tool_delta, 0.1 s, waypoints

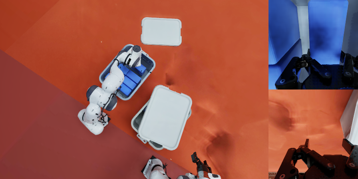R 499 987 -354, 33 86 38, -77 1 64, 88. L 17 1218 470, -1 100 0, 63 0 78, 71. Camera 1394, 0 99 16, 100 0 0

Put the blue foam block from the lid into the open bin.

L499499520500499501459
